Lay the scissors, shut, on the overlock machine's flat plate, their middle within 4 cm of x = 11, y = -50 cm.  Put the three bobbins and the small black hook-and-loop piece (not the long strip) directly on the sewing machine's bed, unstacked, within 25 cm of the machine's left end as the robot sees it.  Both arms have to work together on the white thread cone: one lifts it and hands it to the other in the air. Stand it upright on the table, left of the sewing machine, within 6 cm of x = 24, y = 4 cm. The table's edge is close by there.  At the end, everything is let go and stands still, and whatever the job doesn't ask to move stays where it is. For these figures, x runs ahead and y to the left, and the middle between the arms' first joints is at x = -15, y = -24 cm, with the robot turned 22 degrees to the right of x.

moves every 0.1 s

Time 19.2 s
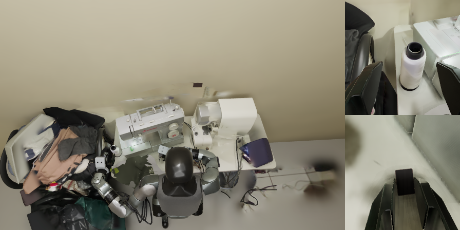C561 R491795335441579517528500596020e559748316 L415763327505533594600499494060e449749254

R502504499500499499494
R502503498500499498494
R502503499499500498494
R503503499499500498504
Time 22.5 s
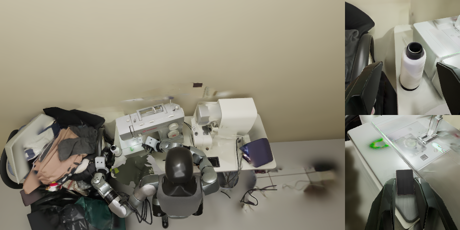C561 R464771343418552525530500596020e545746317 L415763327505533594600499494060e449749254

R499498500
R499498499
hold
hold
hold
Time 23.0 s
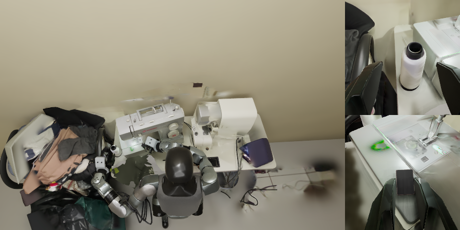C561 R464770343418551525529500596020e545745318 L415763327505533594600499494060e449749254

hold
R500500500500500500514
R500500500500500500510
R500500500500500500506
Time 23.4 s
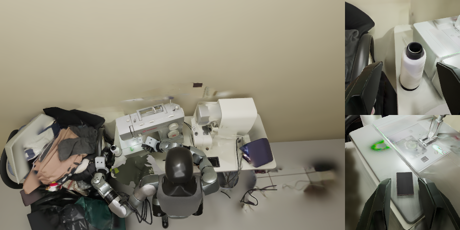C561 R464770343418551525529500596030e545746318 L415763327505533594600499494060e449749254

hold
hold
hold
R509495498500501500500
R518490496500502500500
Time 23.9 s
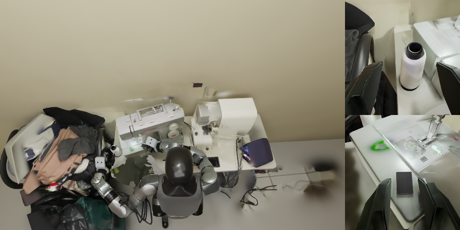C561 R466769343418551527530498595030e547746317 L415763327505533594600499494060e449749254

R539485493499507501500
R553484490498511501500
R564483491499514502500
R568484495500516501500
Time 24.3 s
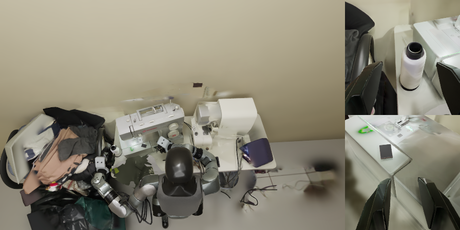C561 R486765343424551539545500589030e562750313 L415763327505533594600499494060e449749254

R570484501501516502500
R569484505501514503500e546503470
R569484510502514503500e545497467
R568482514503513504500
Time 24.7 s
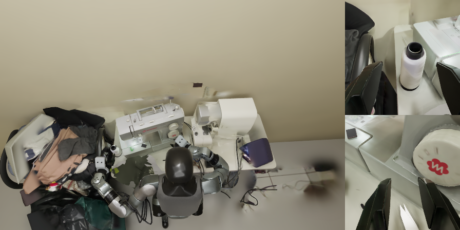C561 R512762346432550554562499578030e579751303 L415763327505533594600499494060e449749254

R570483516503515504500
R569482517504517505500
R568488517505521505500
R569494517506524505500
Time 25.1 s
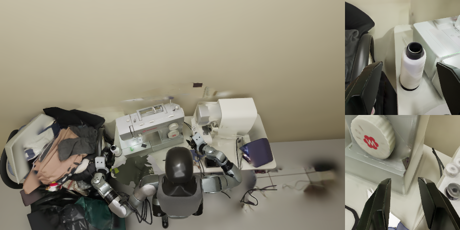C561 R536759351444546569578501563030e591746289 L415763327505533594600499494060e449749254

R556500515506522503500
R544503514505518501500
R524502509503510500500
R513503504501505500500
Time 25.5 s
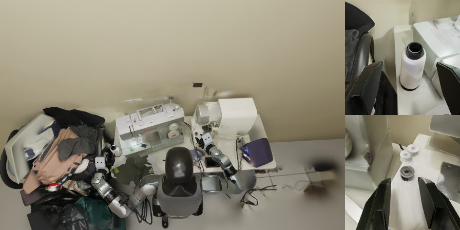C561 R549760355456541580588500548030e592747280 L415763327505533594600499494060e449749254

R506502501
R505503500
R504503500
R504504500
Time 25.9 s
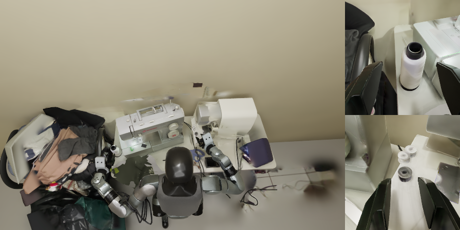C561 R550760355457541580588500547030e592747280 L415763327505533594600499494060e449749254

R503503500
R502502500
hold
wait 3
R495507509
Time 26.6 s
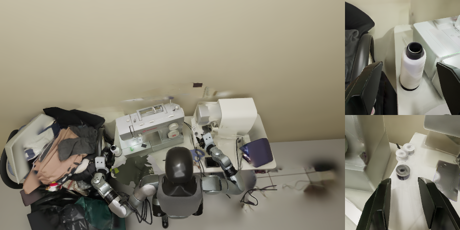C561 R550760355457541581588500547030e592747280 L415763327505533594600499494060e449749254

R490514518
R489515520
R491514515
R495508507499500499480
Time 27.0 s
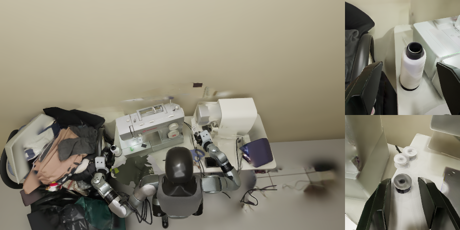C561 R547764361458541581589500547026e589750285 L415763327505533594600499494060e449749254

R496504503499500500480
R498500500500500500488
R498500500500500500492
R498500500500499500492
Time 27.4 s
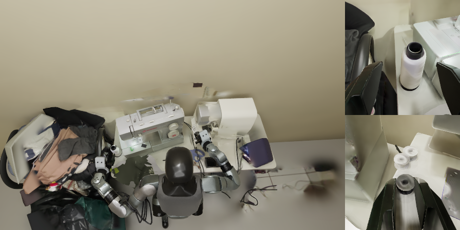C561 R547765362458542581589500546018e589750286 L415763327505533594600499494060e449749254

R497500499500499500492
R498500500
R499500500
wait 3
R497492494499499500490
R494484488
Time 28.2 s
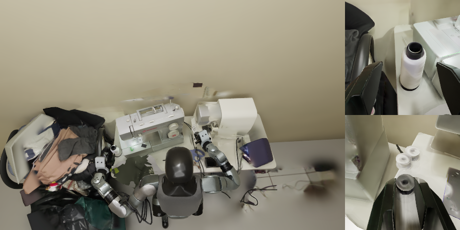C561 R546764361458543580588499547018e589750287 L415763327505533594600499494060e449749254

R475477479497495499490
R457474474495492498490
R441481469495489498490
R435491466494487499490
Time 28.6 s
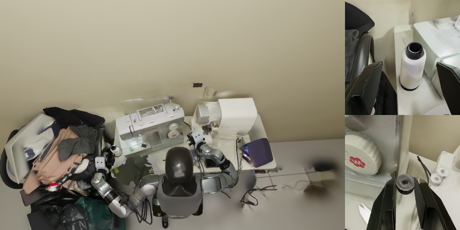C561 R531754354452543576584498554018e584750296 L415763327505533594600499494060e449749254

R432500471495489499490
R432502477496492498490
R431508487496499498490
R432512496495504498490
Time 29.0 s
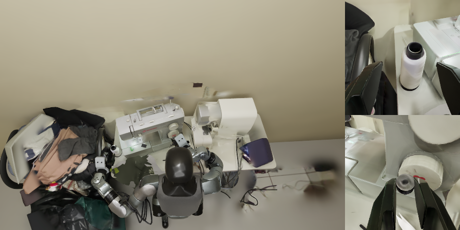C561 R506752347445544571579500561018e568753309 L415763327505533594600499494060e449749254

R437520503498506499490
R445526510502508499490
R451532513507506501490
R452534514510503504490
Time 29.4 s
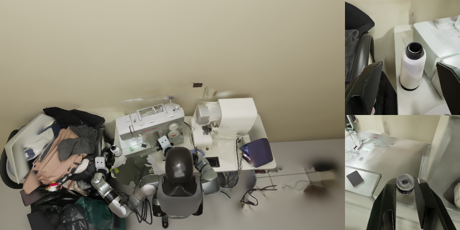C561 R486760349450543575583501555018e550756310 L415763327505533594600499494060e449749254

R459533519510501504490
R463529523509499504490
R475519521506499502490
R484511516504500501490
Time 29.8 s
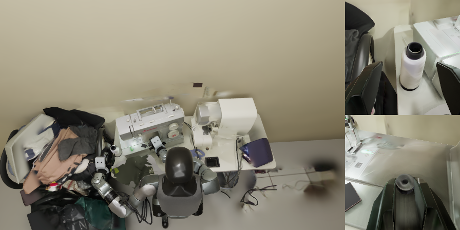C561 R476770356449535578584499555018e544756308 L415763327505533594600499494060e449749254

R492503507
R495500502
R497499499
R497499498
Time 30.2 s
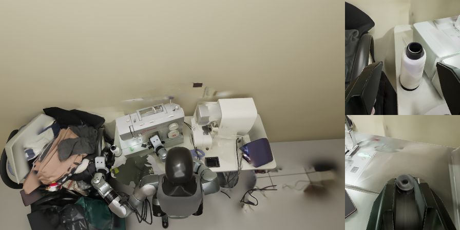C561 R474771357449534579584499554018e542756308 L415763327505533594600499494060e449749254

R497499498
R497499498
R497499498
R498499499
R498499499
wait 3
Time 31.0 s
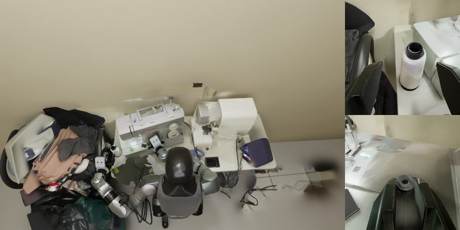C561 R474771357449534579584498555018e542755308 L415763327505533594600499494060e449749254

R500500500500499500514
R500500500500500500511
R500500500500500500508
hold
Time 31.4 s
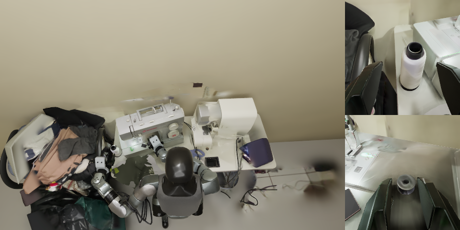C561 R474771357448534579583499555028e542756308 L415763327505533594600499494060e449749254

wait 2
R506494494499501500500
R512489488499502500500
R528478478498508501500
R543472472498514500500
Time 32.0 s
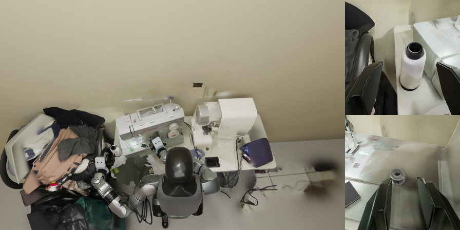C561 R480767353454535582587498550028e546758306 L415763327505533594600499494060e449749254

R558469473497518500500
R566469477496520499500
R571480493498516500500e521513480
R573490506499511500500e534510481
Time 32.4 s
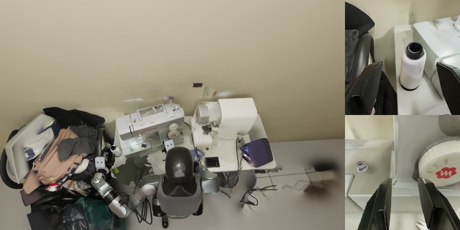C561 R504759348473538588596499529028e552762300 L415763327505533594600499494060e449749254

R576502517504519500500
R572506520508527502500
R572503521503534502500
R574496522497536501500
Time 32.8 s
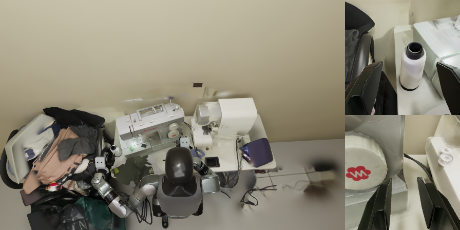C561 R529760355503534594600498498028e562764293 L415763327505533594600499494060e449749254

R556497523493526502500e485500507
R539504524492515501500e487498511
R520506516494506500500
R512505508496503499500
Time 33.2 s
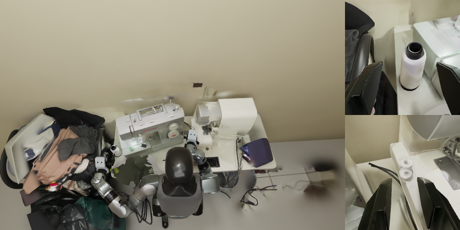C561 R542759362520540589598499479028e558764296 L415763327505533594600499494060e449749254

R503504501
R499503500
R498502499
R498502499
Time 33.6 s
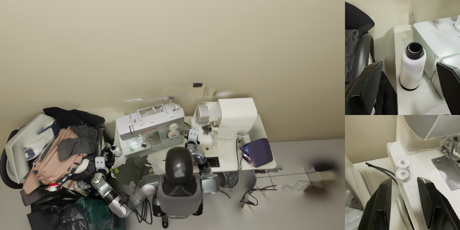C561 R542760363520541589598499478028e558764297 L415763327505533594600499494060e449749254

R498502499
hold
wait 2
R502508508500501500500
R504514517
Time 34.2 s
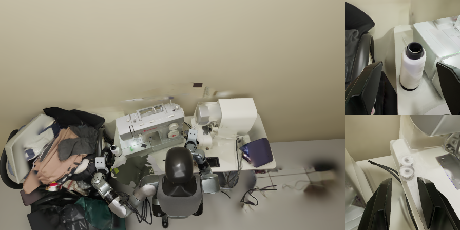C561 R542762364519543588598500480028e558764297 L415763327505533594600499494060e449749254

R507513520501503499500
R507507518501503499500
R505502511501502499481
R504499506501501499481
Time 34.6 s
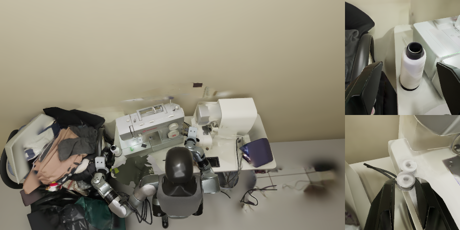C561 R543765369520543588598500478020e560763298 L415763327505533594600499494060e449749254

R504499502501501499489
R504499501501501499492
R504499501501501499492
R504499501501502499492
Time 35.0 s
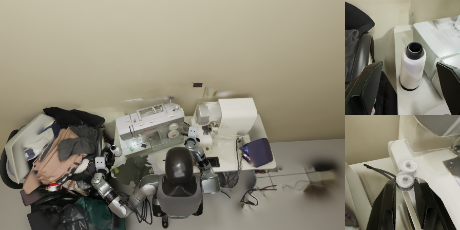C561 R543765369520542588598499478018e560763298 L415763327505533594600499494060e449749254

R503499500
R502499500
hold
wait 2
R497494492500498500490
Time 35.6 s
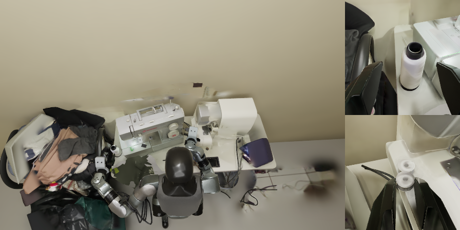C561 R544764369522542588597498477018e560763298 L415763327505533594600499494060e449749254

R494488484
R475484474500485500490
R458484468500474501490
R440493466500465500490
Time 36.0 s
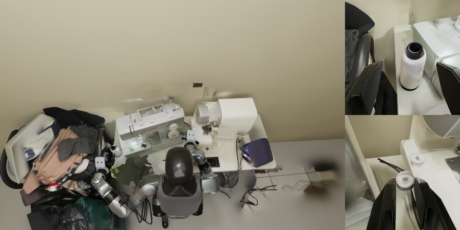C561 R536760361507541591600499493018e559764296 L415763327505533594600499494060e449749254

R429501466499462500490
R423507468499462500490
R423508468499463500490
R422507472499463500490
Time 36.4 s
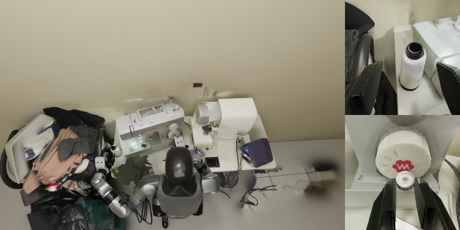C561 R511761350467541585593499537018e558763297 L415763327505533594600499494060e449749254

R423507477499463499490
R423512485497462498490
R425518491496463497490e484481530
R437524501495470497490e482482526
